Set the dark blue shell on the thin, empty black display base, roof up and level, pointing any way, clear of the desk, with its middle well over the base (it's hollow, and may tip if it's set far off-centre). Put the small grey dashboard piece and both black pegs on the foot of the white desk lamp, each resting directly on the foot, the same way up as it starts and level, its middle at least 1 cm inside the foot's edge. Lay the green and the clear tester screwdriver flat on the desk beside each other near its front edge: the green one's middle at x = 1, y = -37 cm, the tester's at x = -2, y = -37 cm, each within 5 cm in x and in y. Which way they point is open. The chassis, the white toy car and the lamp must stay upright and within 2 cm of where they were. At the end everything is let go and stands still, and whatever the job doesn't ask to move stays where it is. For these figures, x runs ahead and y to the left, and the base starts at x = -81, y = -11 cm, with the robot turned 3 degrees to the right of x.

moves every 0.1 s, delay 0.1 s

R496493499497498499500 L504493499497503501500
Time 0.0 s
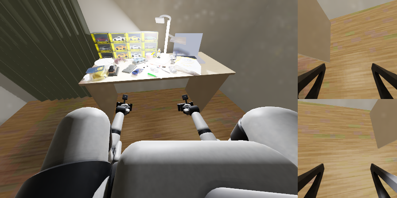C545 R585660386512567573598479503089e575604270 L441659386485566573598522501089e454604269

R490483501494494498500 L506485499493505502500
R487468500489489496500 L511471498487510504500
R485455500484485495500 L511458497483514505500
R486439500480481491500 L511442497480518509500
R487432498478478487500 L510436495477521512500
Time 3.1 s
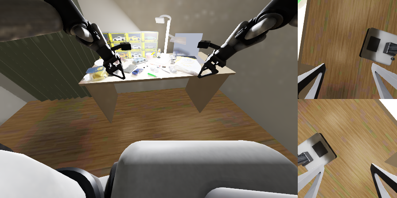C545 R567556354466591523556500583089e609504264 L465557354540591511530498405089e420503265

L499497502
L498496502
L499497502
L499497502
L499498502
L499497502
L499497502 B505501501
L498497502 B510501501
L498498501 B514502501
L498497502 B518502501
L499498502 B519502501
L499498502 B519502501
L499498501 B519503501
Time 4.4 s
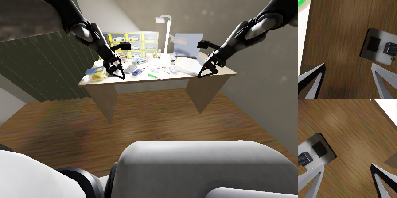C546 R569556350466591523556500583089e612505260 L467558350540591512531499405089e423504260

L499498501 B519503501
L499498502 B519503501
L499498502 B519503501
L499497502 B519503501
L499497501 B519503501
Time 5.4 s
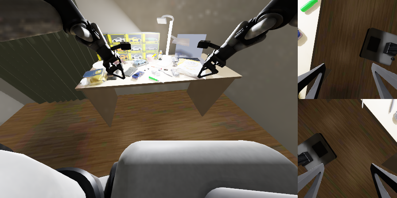C546 R568553352466591523555500583089e612502261 L467555351540591512531499405089e423501261

L498497502 B519503501
L499498502 B519503501
L499498501 B519503501
L499498501 B519503501
L499498502 B519503501
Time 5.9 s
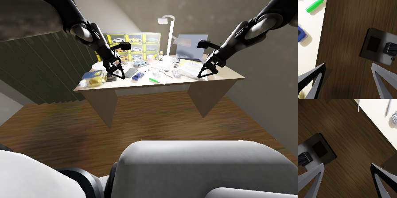C546 R570559350466591523556500583089e613508259 L468561349540591512531499405089e424507259

L499498502 B519503501
L499497501 B519503501
L499498501 B519503501
L499498502 B519502501
L499498502 B519502501
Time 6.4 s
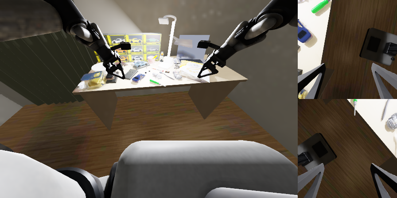C545 R567555354466591523555500583089e610504264 L465557354540591512531499405089e421503263

L499498501 B519502501
L499498501 B519503501
L499498501 B519503501
L499498502 B519503501
L499498502 B519503501
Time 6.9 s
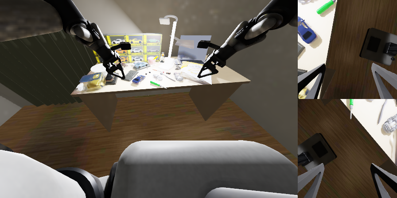C546 R568556348466591523556500583089e611505257 L466558348540591511530499405089e422504258

L499498501 B519503501
L499498501 B519503501
L499498501 B519503502
L499498501 B519503501
L499498501 B519502501
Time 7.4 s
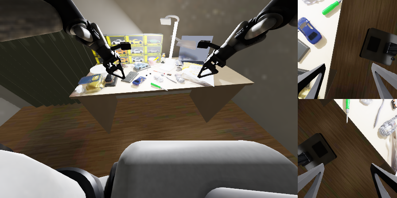C546 R565558354466591523555500583089e609506263 L464559353540591512531499405089e420505262

B519502501
B519502501
B519503501
B520503501
B520503501
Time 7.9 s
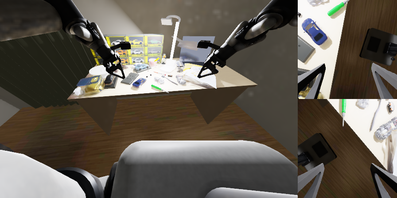C547 R567555352466591523555500584089e611504262 L465556351540591512532499405089e422502260

B520503501
B519503501
B519503502
B519503501
B519503501
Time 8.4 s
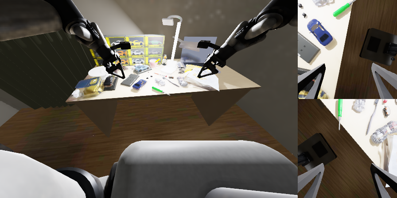C546 R569556354466591523556500583089e612505263 L467557354541591512531499405089e423504264

B519503501
B519502501
B519502501
B519502501
B519503501
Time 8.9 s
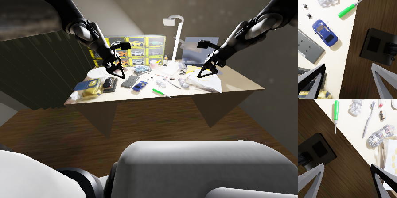C546 R568553353466591523556500583089e611502263 L467554353541591512531499405089e422501263

B519503502
B519503502
B519503501
B519503501
B519503501
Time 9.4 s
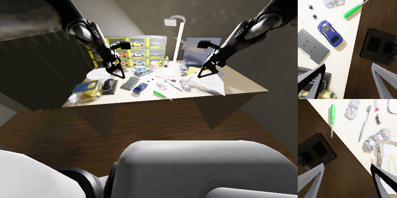C546 R568556353467591524557500582089e610504262 L467557355541591511529499404089e421503265

B519503501
B519503501
B519502501
B519502501
B519502501
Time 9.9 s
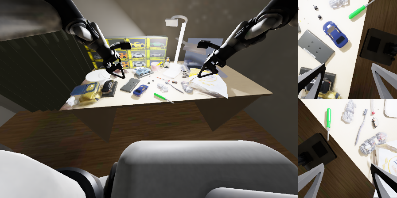C546 R570558347466591523556500583089e613507257 L468559347541591512531499405089e424506257

B519503501
B519503501
B519503501
B519503501
B519503501
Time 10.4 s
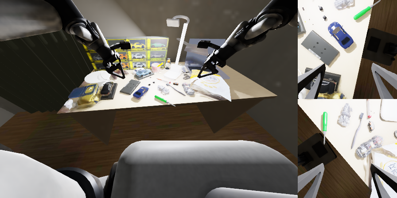C546 R568555352466591523556500583089e611503261 L467556352541591512530499405089e422502261

B519503501
B519503501
B519503501
B519502501
B520502501
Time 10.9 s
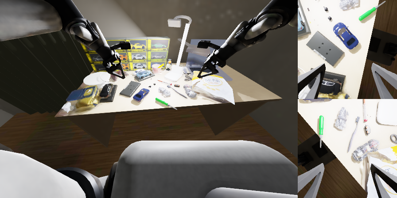C546 R571551353466591523556500583089e614500262 L469552353541591512530499405089e425499263

B520502502
B519503501
B519503501
B519503501
B519503501
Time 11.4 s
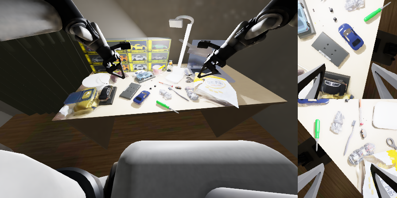C546 R567556354466591523555500584089e611505264 L465557353540591512532499405089e422504262

B519503501
B519503501
B519503501
B519502501
B519502501
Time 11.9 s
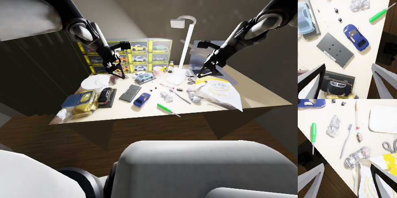C546 R569555351466591523556500583089e612504260 L468556351541591512530499405089e423503261

B519502502
B519503501
B519503501
B519503501
B519503501
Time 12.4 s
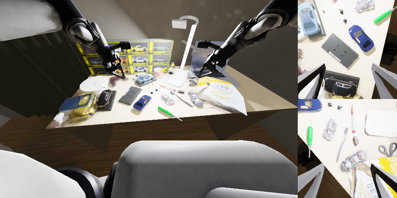C546 R568555351466591523556500583089e611503260 L466556351541591512530499405089e422502261

B519503501
B519503501
B519503501
B520503501
B520502501
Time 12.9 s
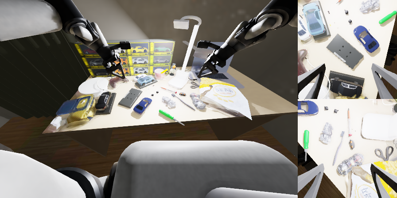C546 R569555351466591523556500583089e612503261 L468556351541591512531499405089e423502261

B520502501
B519502501
B519503502
B519503501
B514502501
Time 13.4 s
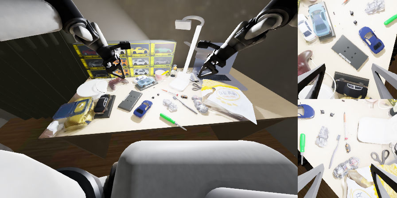C546 R569556350466591523556500583089e612504259 L467557350541591512531499405089e423503259

B509502501
hold
hold
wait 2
R491505500499499500493
R481509499499498499493
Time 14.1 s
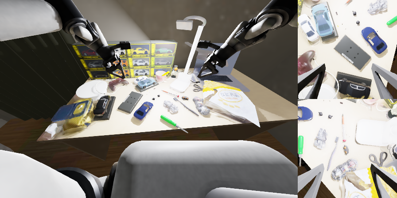C546 R566555350466591523556499583088e608504261 L465556351541591512530499405089e420502261

R462518499498495497486
R449526498496492496486
R438532498495490496486
R435534500496489495486
R433534501496489495486
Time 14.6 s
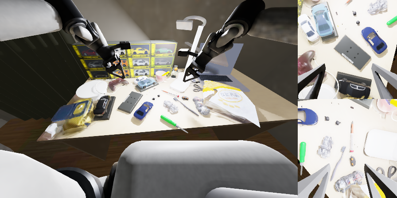C546 R546564351470594517548499588062e603508274 L465556351541591512530499405089e420502261

R435534502496490495486
R435535501497490494486
R434537500497491494489
R443542497497490494500
R454546495498489494500
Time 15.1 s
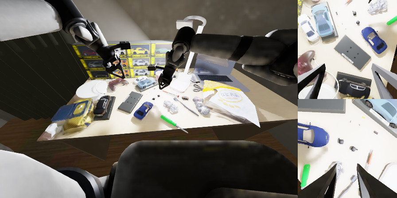C546 R515582352478597508533500594036e585518297 L465556351541591512530499405089e420502261

R475538496498493496500
R490528500499497499500
R500514501e496500501
R501506500e498495499
hold
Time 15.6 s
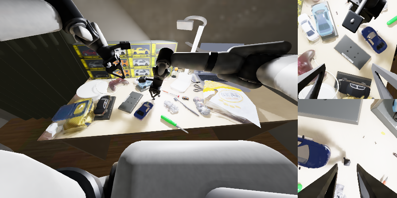C546 R506597351482598503525501597036e576525303 L465556351541591512530499405089e420502261

R499496504
R499498503
R500499502
R500498502
R499498502
R499499501
R499498501
R499498502
R499498501
R500499501
R499499501
R500501500500501500500
R502504498500503500500
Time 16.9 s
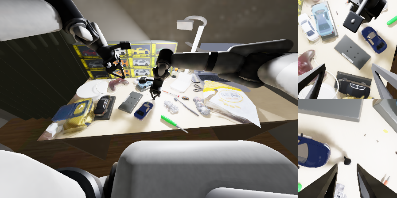C546 R507597351483598503525501597036e576524303 L465556351541591512530499405089e420502261

R502510498
R501517496
R500515498
R500512500e498499500
R500507502e497496500
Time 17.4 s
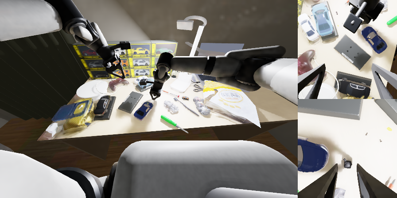C546 R507601351483598504528501596036e576527303 L465556351541591512530499405089e420502261

R501504501
R498499502501500501493
R499500501501500500493
R499500501500500500486
R499500500500500500486
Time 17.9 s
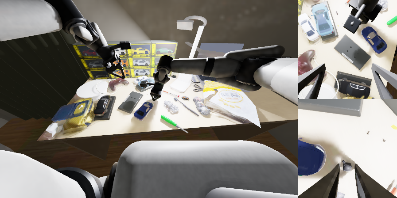C546 R508604351483599504528501596026e576527303 L465556351541591512530499405089e420502261

R499499500500500500487
R499499499500500500490e498494499
R498489497500500501494e499488497
R499478497500500500494
R500474499501500500494
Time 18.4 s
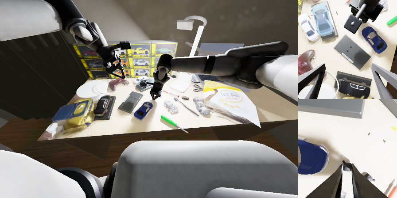C546 R507601350482598504528501596016e575525303 L465556351541591512530499405089e420502261

R500475500
R501486499
R500495498
R500500497
R500500497
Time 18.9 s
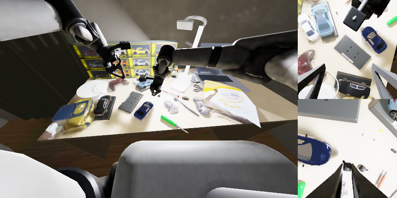C546 R507594350483598506528499596016e575520302 L465556351541591512530499405089e420502261

R500500498
R500500498
R500500497
R500500498
R500500498
R500500498
R500500498
R500500498
R500500498
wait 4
R504494501500501500490
R507488503500502500490
R527486516500504500490
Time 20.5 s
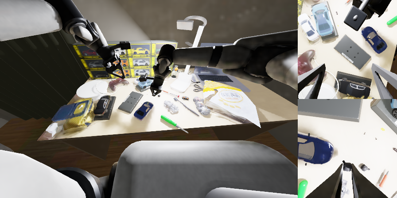C546 R508593350482598504529501596016e576519301 L465556351541591512530499405089e420502261

R544488526500505500490
R562494536502507499490
R567499535501507498490
R566501533501506499490
R564499533501506499490
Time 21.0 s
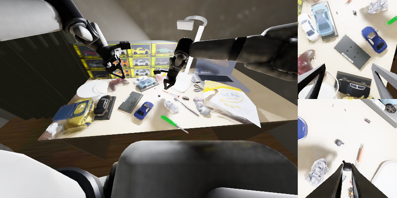C546 R530589362482598505536502593016e583514295 L465556351541591512530499405089e420502261

R562504531501506499490
R560508530501506499490
R541516522500505499490
R525525514499505499490
R508524506
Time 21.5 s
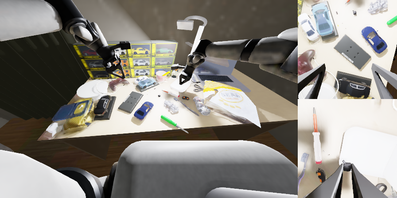C546 R558591376484598508547500588016e587514293 L465556351541591512530499405089e420502261

R497518503
R497510503
R501506504e503508502
R502502504502500499515e503506501
R501502501501500499515
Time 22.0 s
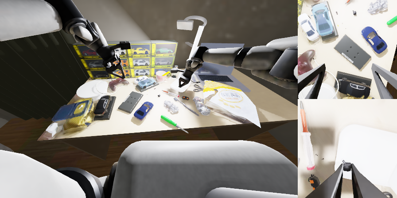C546 R557597377483598507547501588016e587519295 L465556351541591512530499405089e420502261

R502502500500501499512
R503502501
R502502501
R501502501
R501502501
R502502501
R502502501
R501502501
R501502501
R501502501
R502502500
R502501500
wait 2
R501495499501499500500
R501489497501498500500
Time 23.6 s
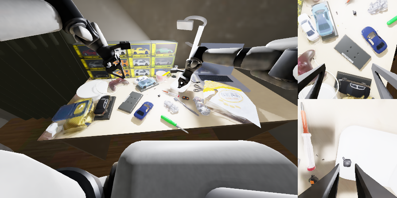C546 R557597377484598507547501588029e587519295 L465556351541591512530499405089e420502261

R493481494500488498507
R483475492499480496507
R464477486499474495500
R449482480500473496500
R438492473499471496500
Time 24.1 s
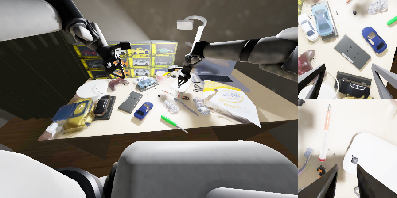C546 R550589372487599503523500597035e586513293 L465556351541591512530499405089e420502261

R441497473499472495500
R443501474500474495500
R443503474501475495500
R456510479501474495500
R470516485501474495500e490509508
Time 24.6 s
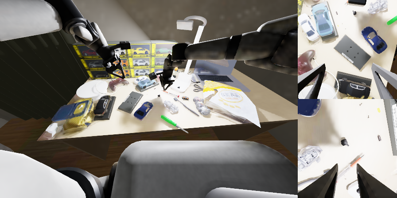C546 R521590360495600499477499597035e578510296 L465556351541591512530499405089e420502261

R488519495500484496500e496513508
R498520500499494499500
R502512502
R500504501
hold
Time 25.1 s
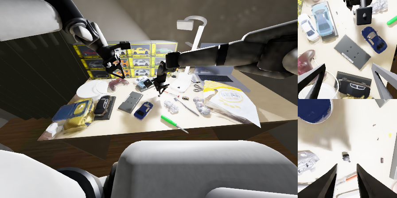C546 R517596359498600500459500591035e576514298 L465556351541591512530499405089e420502261

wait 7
R501505497500498500500
R501509495500497500500
R500513496
R498515498500498500500
R499513500
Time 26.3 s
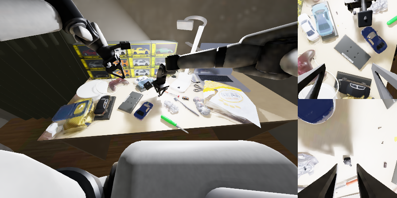C546 R517599358499600500456500590035e576515299 L465556351541591512530499405089e420502261

R499511500
R500506501
R500504501
R499502501500500501493
R499502501500500501493
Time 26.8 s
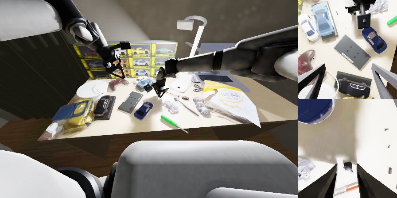C546 R517603358499600499455500589034e576517299 L465556351541591512530499405089e420502261

R499501500500500501486
R499500501501500500486
R499499501501501500487
R499499501501500500491
R498489498500500501494
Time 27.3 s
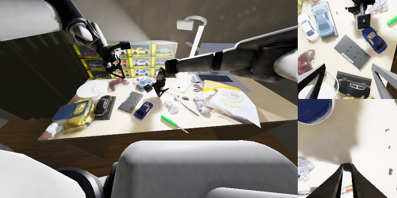C546 R517603358499600499455500589015e576517299 L465556351541591512530499405089e420502261

R498480496500500501495
R498474496
R500473500
R500483500
R500493498
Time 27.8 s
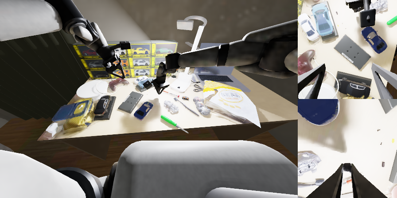C546 R516595357499600500454500589015e577513298 L465556351541591512530499405089e420502261

R500498497
R500499498
R500499498
R500499498
R500499498
R500499498
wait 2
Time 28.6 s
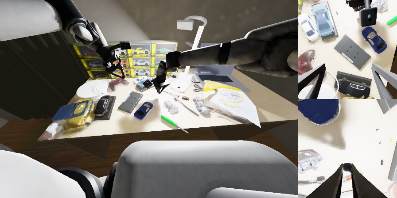C546 R516595357499600500454500589015e577512297 L465556351541591512530499405089e420502261

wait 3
R504494502500502500490
R508488505500504500490
R524486517501505499490
R537486527501506499490
R553493535501508500490
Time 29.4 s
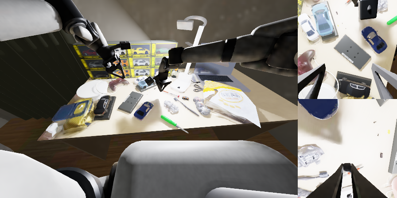C546 R521590359499600498459501591015e578511296 L465556351541591512530499405089e420502261

R558498537501508500490
R559503535500507499490
R558506534499507499490
R551509532499507500490
R547513530500507500490
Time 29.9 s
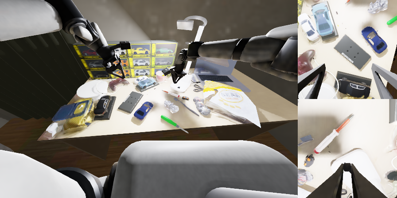C546 R549588378498600500471499596015e583514296 L465556351541591512530499405089e420502261

R531522520499506499490
R514526512499505499490
R501524505
R497519502
R500511502
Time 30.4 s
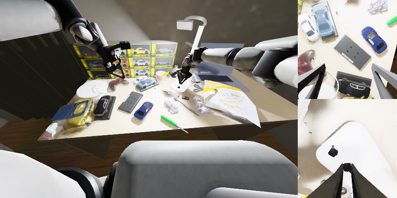C546 R561596385499600499481501598015e581521300 L465556351541591512530499405089e420502261

R500507502
R500503502501499500516
R500501503501499500516
R500501502501499500513
R501502502
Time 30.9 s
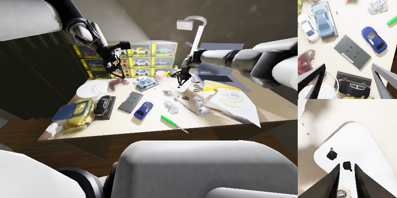C546 R561598385499600499480501598028e581522300 L465556351541591512530499405089e420502261

R500502502
R500502502
R500502502
R501502502
R501502502
R501502502
R501502502
R501502502
R500501502
hold
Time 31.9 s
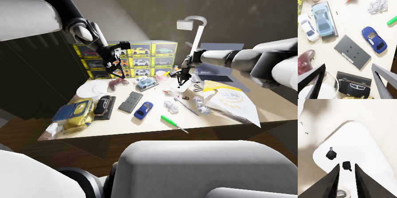C546 R561598386499600499480501598029e581522300 L465556351541591512530499405089e420502261

hold
hold
hold
hold
R500492498500498499500
R500484497500496499500
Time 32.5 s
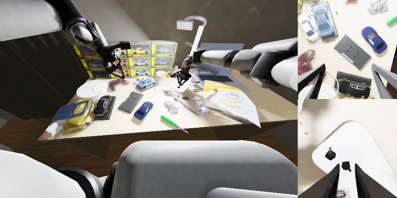C546 R561598386499600500479500598029e581522300 L465556351541591512530499405089e420502261

R497478489500483497512
R498473483501472495512
R490478467502465494507
R483484454503463494500
R476490446505461495500
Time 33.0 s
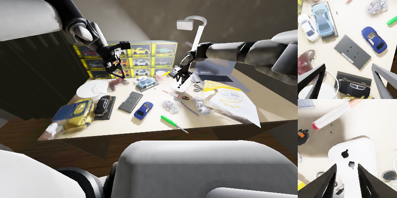C546 R555590376504600503440500580040e586515294 L465556351541591512530499405089e420502261

R476493444506461496500
R477495443506461497500
R476496443506461497500
R475496444507460498500e516489473
R474497443507460500500e516493474
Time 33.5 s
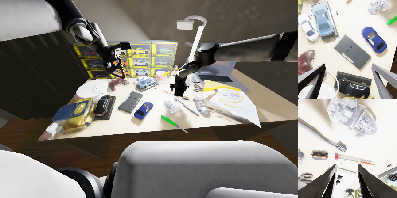C546 R540588347502599516402499519040e594504280 L465556351541591512530499405089e420502261

R475499442506461501500
R475499442506462501500
R475501443506463502500
R475504444505465503500
R482510458504468503500
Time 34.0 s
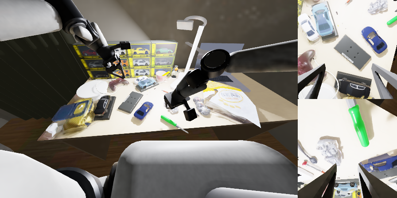C546 R525587318484596525414499450040e600502271 L465556351541591512530499405089e420502261

R488514473503470503500
R497520488501482502500
R499521494499492501500
R499513496
R498505498
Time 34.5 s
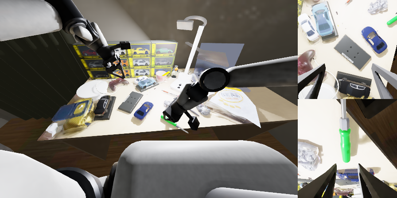C546 R522594309474594521437500423040e602506271 L465556351541591512530499405089e420502261

hold
hold
hold
hold
hold
hold
